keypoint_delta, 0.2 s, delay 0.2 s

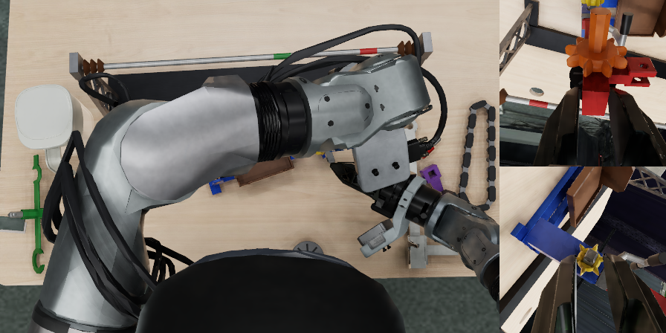R 123 740 138, -79 36 49, -49 -85 -17, 18. L 97 588 184, -8 96 26, -95 1 -32, 20. Camera 821, 0 98 18, 100 0 0

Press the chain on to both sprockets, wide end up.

R495500509495495499500502501 L501502498519500505481500491
